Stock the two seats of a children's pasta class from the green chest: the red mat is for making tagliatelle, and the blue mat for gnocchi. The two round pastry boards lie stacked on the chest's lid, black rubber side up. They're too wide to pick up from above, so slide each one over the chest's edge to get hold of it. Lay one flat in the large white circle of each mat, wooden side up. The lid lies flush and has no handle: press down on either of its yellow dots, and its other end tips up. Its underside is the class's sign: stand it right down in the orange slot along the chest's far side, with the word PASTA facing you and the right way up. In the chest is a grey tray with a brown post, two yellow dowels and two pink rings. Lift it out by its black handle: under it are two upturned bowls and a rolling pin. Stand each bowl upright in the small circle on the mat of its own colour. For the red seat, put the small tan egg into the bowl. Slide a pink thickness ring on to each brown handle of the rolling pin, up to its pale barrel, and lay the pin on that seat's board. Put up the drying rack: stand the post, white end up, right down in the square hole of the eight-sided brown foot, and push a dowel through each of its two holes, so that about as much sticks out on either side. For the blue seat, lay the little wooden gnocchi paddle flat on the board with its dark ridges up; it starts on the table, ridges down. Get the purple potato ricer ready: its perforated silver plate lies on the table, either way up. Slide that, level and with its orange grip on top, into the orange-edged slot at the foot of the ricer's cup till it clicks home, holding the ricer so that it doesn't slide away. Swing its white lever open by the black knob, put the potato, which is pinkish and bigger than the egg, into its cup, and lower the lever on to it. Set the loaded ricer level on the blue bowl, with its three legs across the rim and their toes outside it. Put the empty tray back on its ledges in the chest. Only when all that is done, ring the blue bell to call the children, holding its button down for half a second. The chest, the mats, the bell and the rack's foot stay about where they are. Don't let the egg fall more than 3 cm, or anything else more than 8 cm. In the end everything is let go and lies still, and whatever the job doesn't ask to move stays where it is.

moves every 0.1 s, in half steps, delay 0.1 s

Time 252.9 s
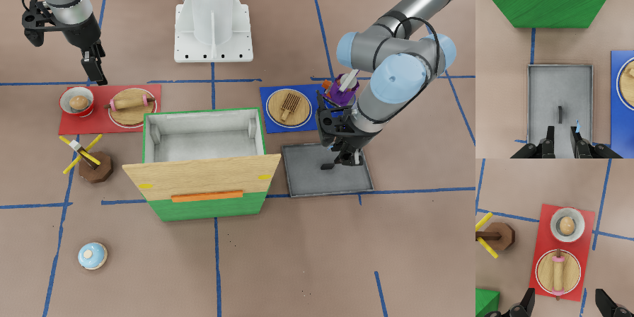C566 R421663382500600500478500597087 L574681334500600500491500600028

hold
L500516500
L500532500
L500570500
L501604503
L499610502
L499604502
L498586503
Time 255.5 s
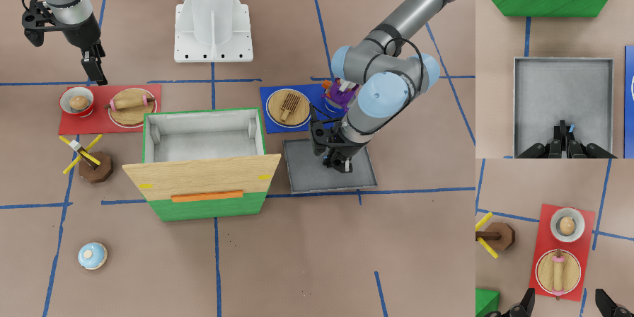C566 R421663382500600500478500597087 L573691334500600500490500600009

L475290494
L459286491
L445286489
L424294485
L407302482
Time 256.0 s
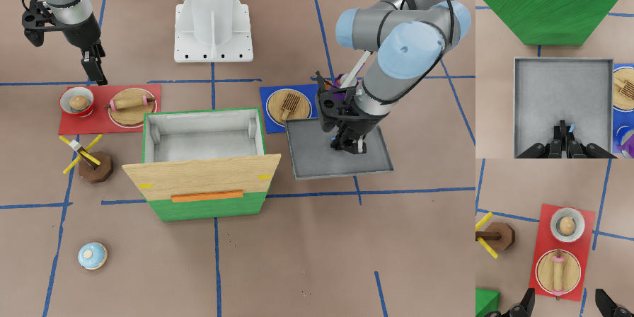C566 R421663382500600500478500597087 L568661333500600500490500599009

L383318479
L365332474
L344358470
L329380468
L316416465
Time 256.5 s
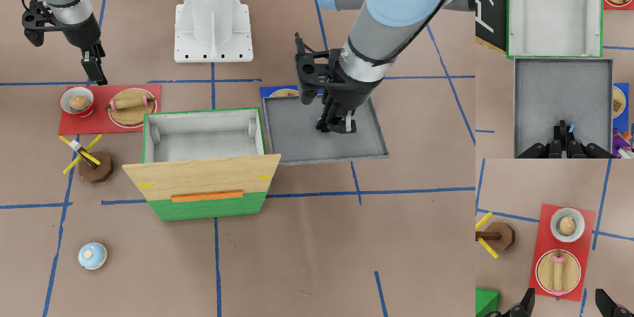C566 R421663382500600500478500597087 L549635330500600500490500600009

L308446467
L325486470
L344516473
L384534482
L416544487
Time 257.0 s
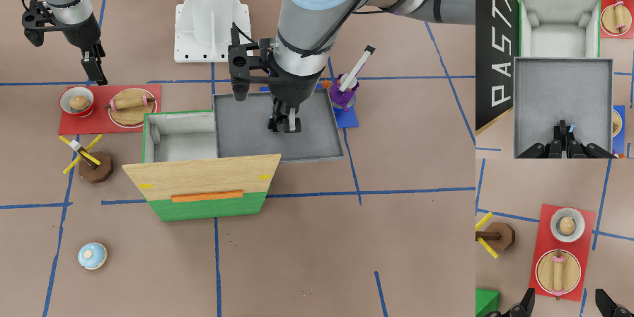C566 R421663382500600500478500597087 L523629325500600500490500599009

L449534491
L472524496
L485512498
L494504499
hold
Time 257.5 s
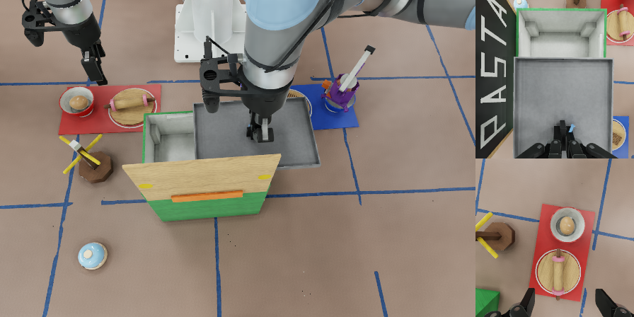C566 R421663382500600500478500597087 L515634323500600500490500599009

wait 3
L487498499
L476500497
L440506493
L412512490
L385514487
